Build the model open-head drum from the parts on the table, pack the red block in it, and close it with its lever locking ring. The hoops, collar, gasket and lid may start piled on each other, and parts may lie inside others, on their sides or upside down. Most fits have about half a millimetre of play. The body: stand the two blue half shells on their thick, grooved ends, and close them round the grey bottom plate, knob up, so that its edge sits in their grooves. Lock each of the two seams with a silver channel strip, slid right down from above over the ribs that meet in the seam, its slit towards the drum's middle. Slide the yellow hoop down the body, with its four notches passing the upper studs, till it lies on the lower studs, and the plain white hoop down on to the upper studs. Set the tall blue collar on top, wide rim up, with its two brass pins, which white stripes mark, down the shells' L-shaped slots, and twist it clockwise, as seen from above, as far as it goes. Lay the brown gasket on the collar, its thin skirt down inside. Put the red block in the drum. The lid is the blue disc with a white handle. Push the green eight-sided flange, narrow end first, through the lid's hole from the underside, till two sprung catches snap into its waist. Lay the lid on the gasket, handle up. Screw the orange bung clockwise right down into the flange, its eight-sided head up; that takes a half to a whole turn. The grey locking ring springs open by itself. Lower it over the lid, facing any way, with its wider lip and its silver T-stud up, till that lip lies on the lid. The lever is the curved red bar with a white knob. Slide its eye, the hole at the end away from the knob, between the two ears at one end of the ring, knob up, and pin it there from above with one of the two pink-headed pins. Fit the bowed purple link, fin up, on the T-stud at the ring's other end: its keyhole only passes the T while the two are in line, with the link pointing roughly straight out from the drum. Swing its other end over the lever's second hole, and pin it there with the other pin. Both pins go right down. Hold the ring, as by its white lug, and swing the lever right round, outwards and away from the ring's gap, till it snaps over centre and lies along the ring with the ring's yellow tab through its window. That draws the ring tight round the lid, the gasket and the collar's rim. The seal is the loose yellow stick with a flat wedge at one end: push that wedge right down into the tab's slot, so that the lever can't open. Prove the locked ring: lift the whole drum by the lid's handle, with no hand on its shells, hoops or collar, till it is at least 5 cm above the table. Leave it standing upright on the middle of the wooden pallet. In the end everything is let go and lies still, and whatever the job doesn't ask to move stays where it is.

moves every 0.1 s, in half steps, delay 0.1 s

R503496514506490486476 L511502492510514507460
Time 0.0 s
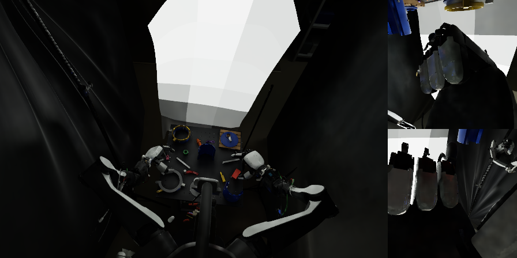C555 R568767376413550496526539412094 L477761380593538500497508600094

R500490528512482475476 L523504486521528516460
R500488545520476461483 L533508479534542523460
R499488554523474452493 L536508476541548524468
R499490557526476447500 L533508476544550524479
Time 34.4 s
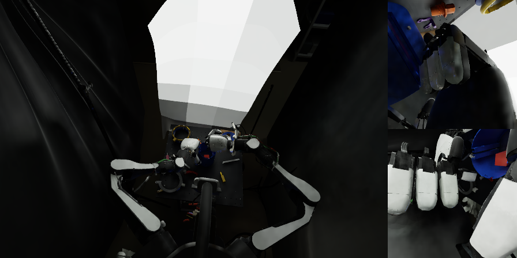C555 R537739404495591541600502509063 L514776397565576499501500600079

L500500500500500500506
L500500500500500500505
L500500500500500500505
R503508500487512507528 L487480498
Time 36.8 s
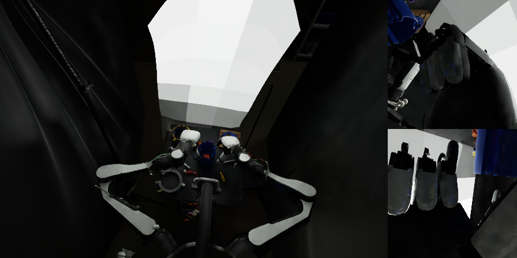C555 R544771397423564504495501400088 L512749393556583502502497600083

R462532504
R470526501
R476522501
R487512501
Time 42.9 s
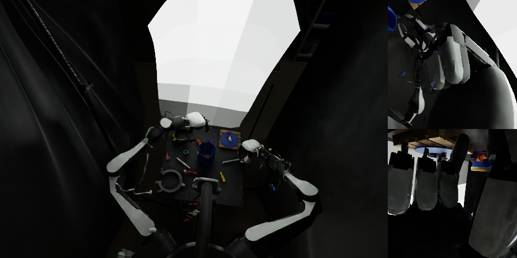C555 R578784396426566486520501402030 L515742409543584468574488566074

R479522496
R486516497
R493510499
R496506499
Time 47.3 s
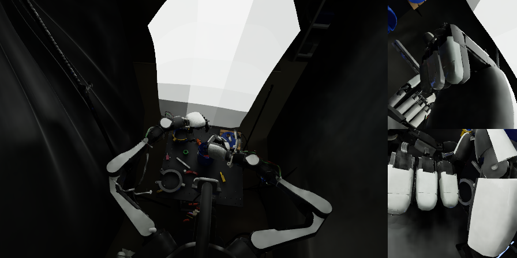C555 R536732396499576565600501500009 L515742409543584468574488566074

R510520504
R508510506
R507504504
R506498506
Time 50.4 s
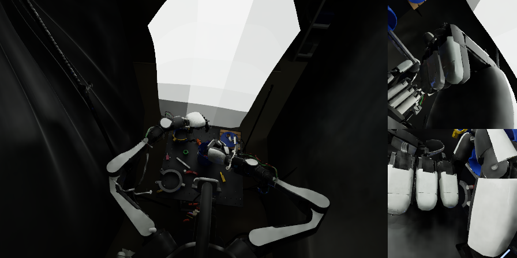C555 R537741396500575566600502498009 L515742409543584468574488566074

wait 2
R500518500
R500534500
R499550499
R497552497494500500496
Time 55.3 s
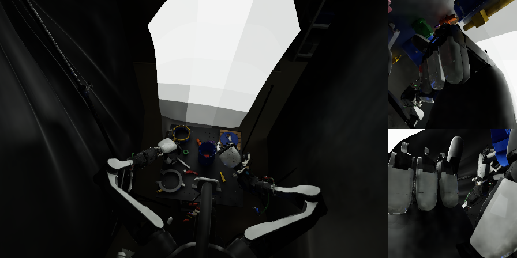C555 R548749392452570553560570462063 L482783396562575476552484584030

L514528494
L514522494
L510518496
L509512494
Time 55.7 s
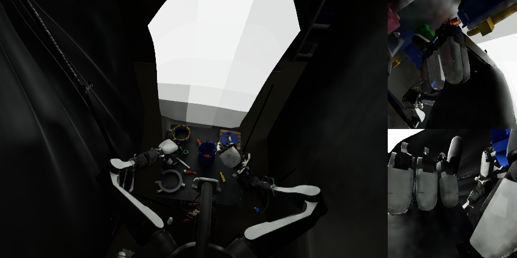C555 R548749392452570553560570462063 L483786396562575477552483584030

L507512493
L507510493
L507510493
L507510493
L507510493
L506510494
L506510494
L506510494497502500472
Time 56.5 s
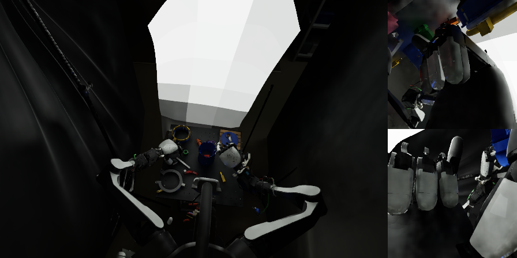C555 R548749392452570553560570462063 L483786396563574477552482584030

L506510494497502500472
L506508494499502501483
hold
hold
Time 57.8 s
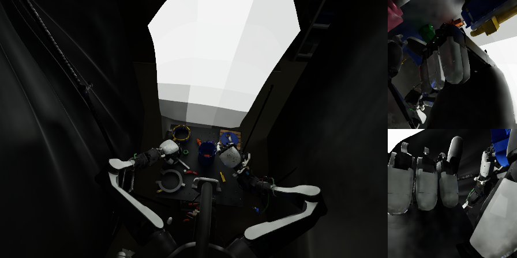C555 R548749392452570553560570462063 L484784395558577474555486583008

L531364509540534506497
L534372506549542513497
L537388506556542518497
L538400505559538518497
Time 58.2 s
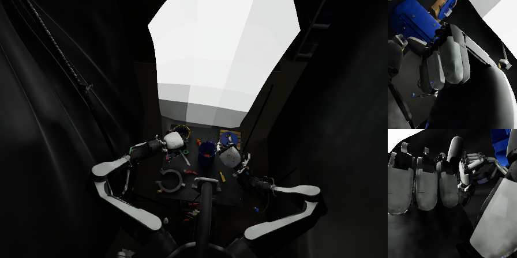C555 R548749392452570553560570462063 L490762396545588483575473560008

L541412505558534519497
L544416508561532519497
L548418509563530519497
L554420506565528518497
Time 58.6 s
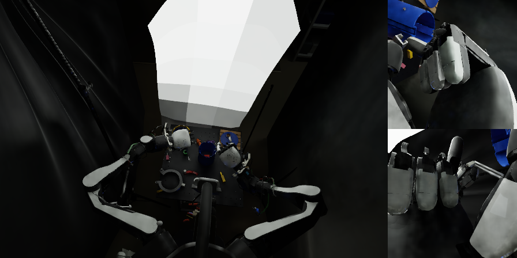C555 R548749392452570553560570462063 L496747398528595513591469528008

L559422501565528518497
L559426495565526518497
L564434488565528515497
L567444479562530515497
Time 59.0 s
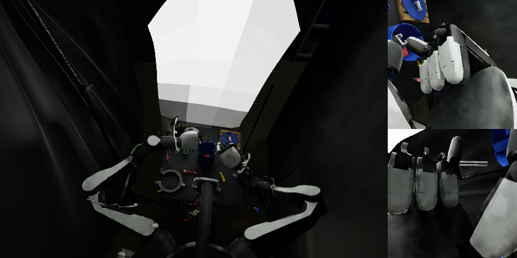C555 R548749392452570553560570462064 L505733401520583552597477500008

L558488474547526513497
L550522471532522513497
L527544479511512509497
L511540492
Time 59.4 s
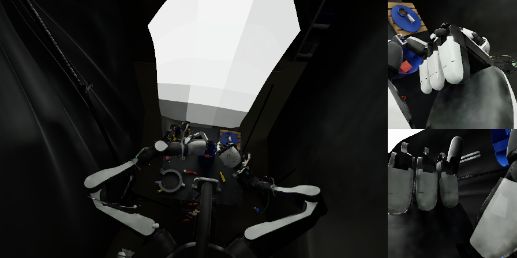C555 R548749392452570553560570462064 L514731398522564574597491480008

L503528497
L501522496
L500510497
L501504496
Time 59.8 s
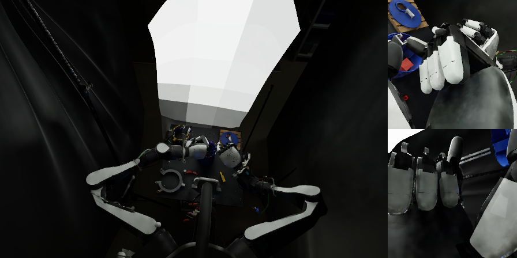C555 R548749392452570553560570462064 L515736397522564574597491478008

L504500496
L504498496
L504498496
L504498496
L503498497
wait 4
L500500497500492492497
L497502494500486483497
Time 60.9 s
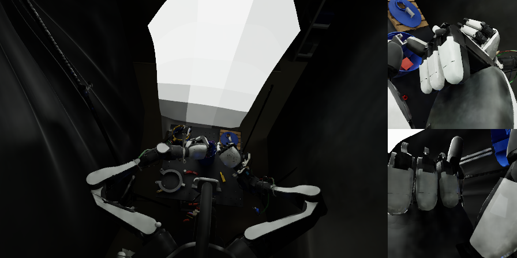C555 R548749392452570553560570462064 L515736397523564574597490479008

L493508496497488489497
L493512493496496499497
L499504496
hold
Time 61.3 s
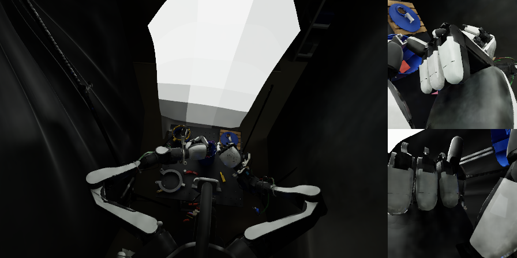C555 R548749392452570553560570462064 L515737397523563574597483485008

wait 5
L503502497
L507504496501502499497
L506510497
L501518499
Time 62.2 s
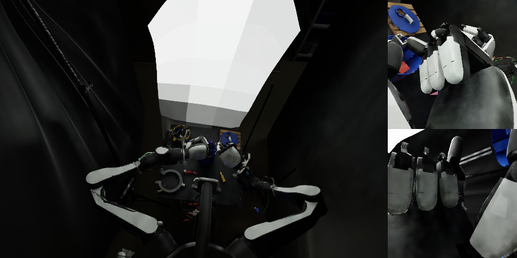C555 R548749392452570553560570462064 L515736397523562575597483484008

L500520500
L501518501
L501520501
L503520500
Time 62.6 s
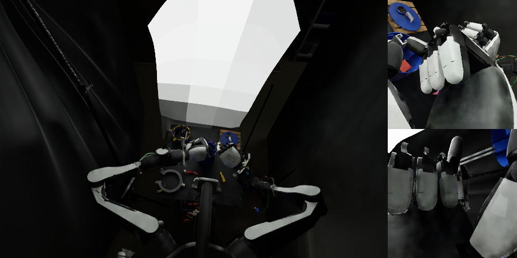C555 R548749392452570553560570462064 L515739397523562575597483484008

L501514499
L501510499
L503504500
hold
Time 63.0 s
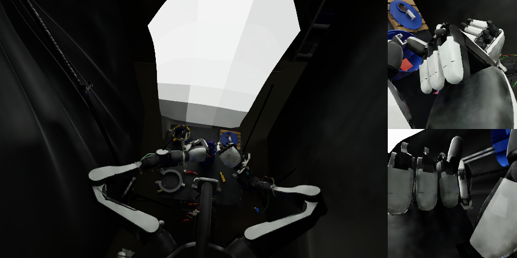C555 R548749392452570553560570462064 L515741397523562575597483484008

hold
L501518499
L501534499
L501546499
L501548499
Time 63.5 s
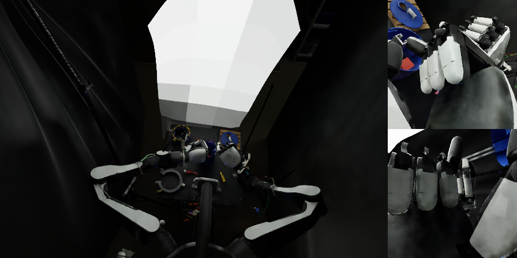C555 R548749392452570553560570462064 L515745397523561575597483483008

L501548499
L501550499
L504548496
L503534497
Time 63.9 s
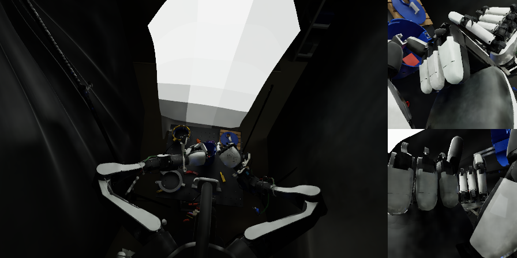C555 R548749392452570553560570462064 L515753397524561575597483483008

L503516500
L501506501
hold
hold
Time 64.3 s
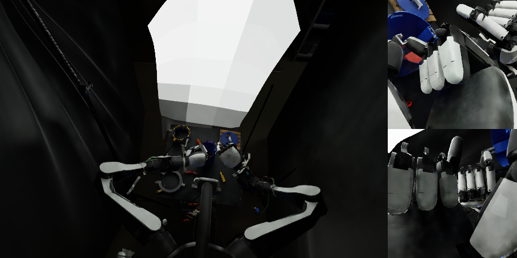C555 R548749392452570553560570462064 L515756397523562575597483483008

L501500499500500500521
L501500499500500500521
L500500500500500500514
L500500500499500501509
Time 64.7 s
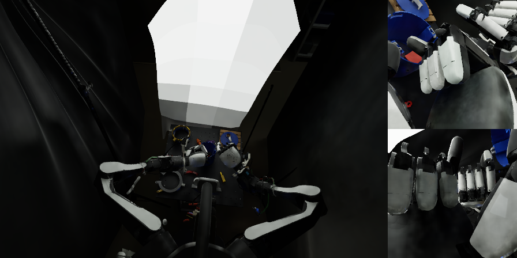C555 R548749392452570553560570462064 L515756397524562575597483483014

L500500500500500503507
L499500501501500501506
L499500501500498500505
L497500500500498500505
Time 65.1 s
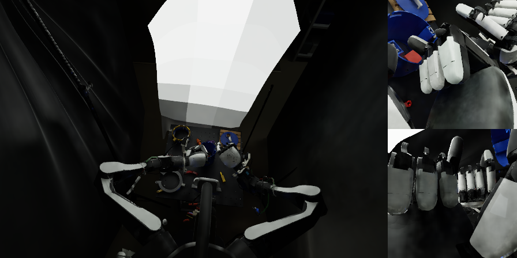C555 R548749392452570553560570462064 L515756397524562575597483483017

L500500500500500500505
hold
hold
hold
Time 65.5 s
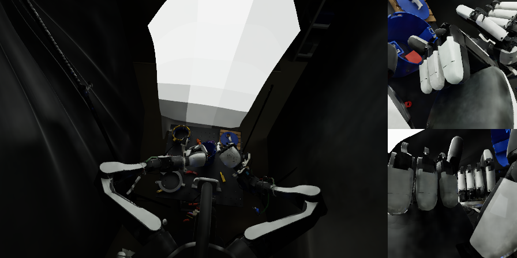C555 R548749392452570553560570462064 L515756397523562575597483484017

hold
R534498500501502499500 L494480489500500500511
R568494501503504497500 L490458479500500500511
R605494493503502497500 L458462491507502504510
R630492487501500499500 L431472506513506504507
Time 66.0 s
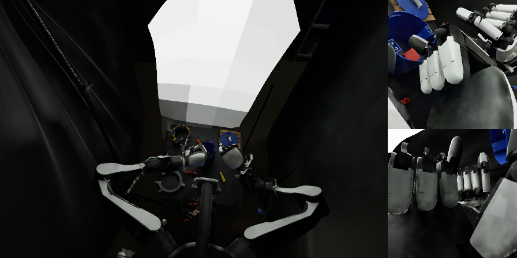C555 R553750391450569552559571462064 L514753394524562575597484483022

R616494490503502494500 L408516534515514510506
R592490497504504490500 L395546564517518514505
R548492500503502494500 L386558575514526523505
R520494500 L386550575510532524505
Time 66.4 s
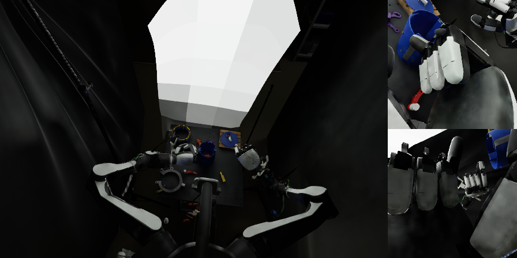C555 R571749389452570553560570461064 L499756400530557577595492469024

R506500500 L390534574504528527505
L393526577498520530505
L427532566501510521505
L464540555501502513500
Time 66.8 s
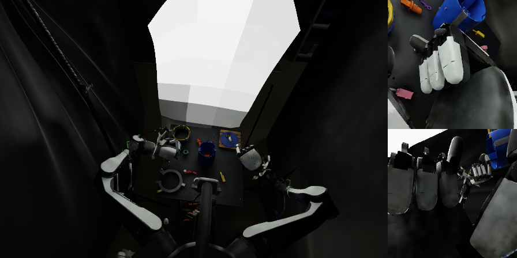C555 R572748389452570553560570462064 L479763412531562572588510453024

L493544532
L513538516
L513522507
L508510503
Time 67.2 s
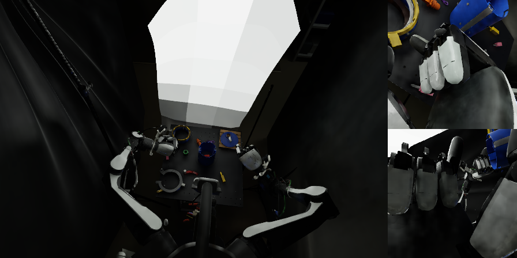C555 R573748389453570553560570462064 L476770418529563572587514453025

hold
hold
hold
hold
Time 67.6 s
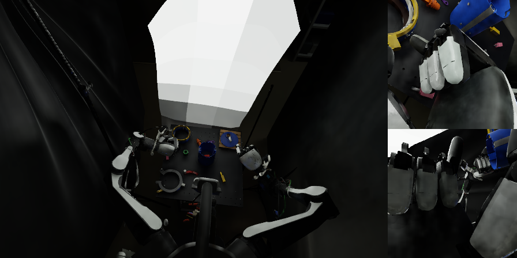C555 R573748389453570553560570462064 L477771419529563572587514453025

hold
L500508506
L498518510
L501526513
L506528511
L508522509
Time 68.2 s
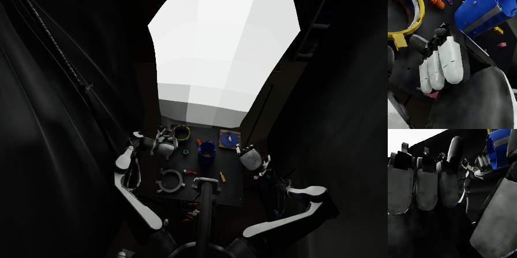C555 R573748389453570553560570462064 L476773421529563572587514453025

L508516506
L506508503
L504504501
hold
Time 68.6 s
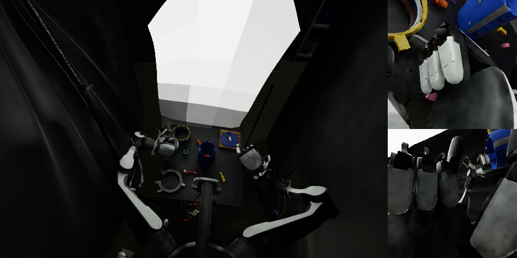C555 R573748389453570553560570462064 L477776422529563572587514453025

hold
L501500499500500497473
L501500499500500497473
L501502499500500500484
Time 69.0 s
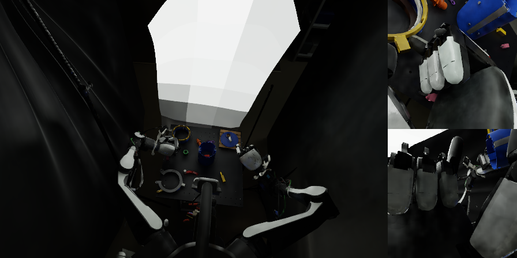C555 R573748389453570553560570462064 L477776422530563572587513453016

L501502499500500500493
L500500500500500500493
L500500500500500500493
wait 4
L499476501
L499452501
L510424490504494499493
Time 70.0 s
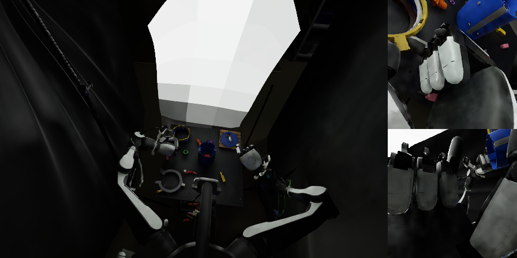C555 R573748389453570553560570462064 L477774422529564571587513453012

L521408482510486496493
L548416461511474492493
L568428450510464490493
L584446434506458492493
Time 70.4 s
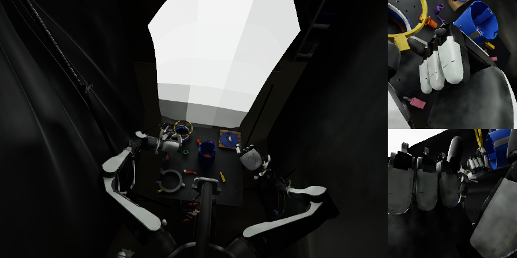C555 R573748389453570553560570462064 L483760419522559578592513464012

L596452423503454492493
L601460409499452493493
L603468399493454496493
L604476389490460498493
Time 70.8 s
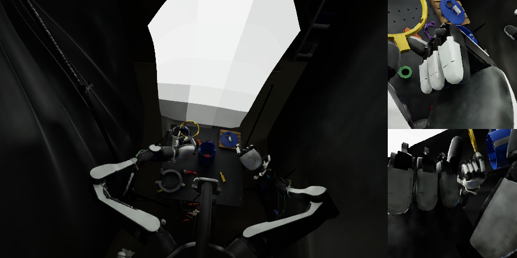C555 R573748389453570553560570462064 L497754408501558582599510492012

L606476385490464501493
L616480384493474504493
L623484382493484504493
L604506412497494503493
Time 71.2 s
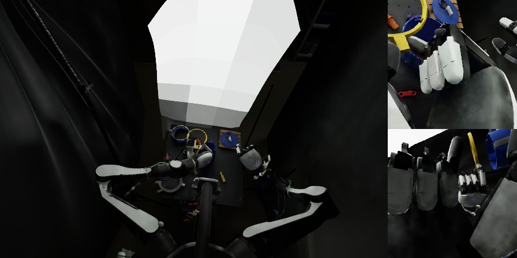C555 R573748389453570553560570462064 L513750391480562576598512517012

L580528441
L543538472
L513536493
L503524503
